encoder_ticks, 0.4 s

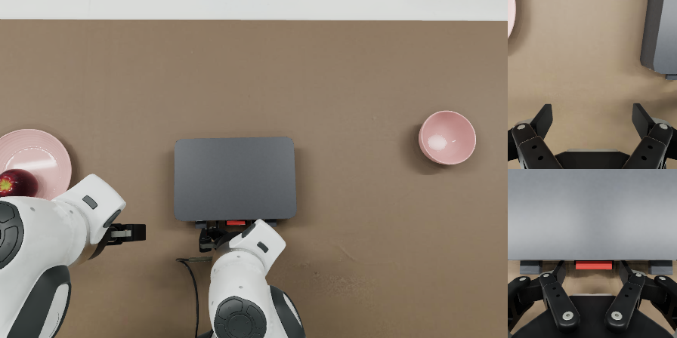R joints -71 -33 117 -125 29 155 31, 454 28 25, 40 5 -92, 2 -100 -4, 72. L joints 2 -16 -24 -134 -8 120 -17, 437 250 152, 0 0 -100, 4 -100 0, 88. Camera 439 7 869, 16 -2 -99, -1 -100 2
1243,1672,3383,622,2377,3814,2396,72,2070,1862,1772,523,1962,3408,1854,88

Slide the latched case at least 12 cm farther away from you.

1234,1637,3379,642,2380,3810,2377,72,2070,1862,1772,523,1962,3408,1854,87
